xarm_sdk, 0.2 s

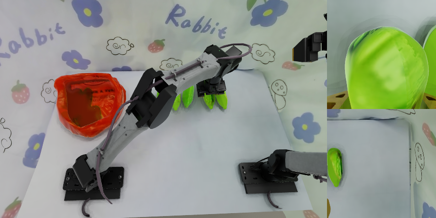R 277 -357 310, 46 -1 -89, -1 -100 1, 94. L 324 -137 42, 13 -18 -98, 1 -98 19, 47. Camera -51 93 640, 45 -4 -89, -4 -100 3
right.set_servo_cartesian([277.0, -356.9, 309.6, 179.2, -27.3, 0.0])
right.set_gripper_position(850)
left.set_servo_cartesian([323.5, -137.2, 41.9, 169.2, -6.9, 2.2])
left.set_gripper_position(429)

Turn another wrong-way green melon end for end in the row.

right.set_servo_cartesian([277.1, -356.9, 309.8, 179.2, -27.4, 0.0])
left.set_servo_cartesian([321.7, -134.3, 21.9, 171.3, -5.9, 1.6])
left.set_gripper_position(384)
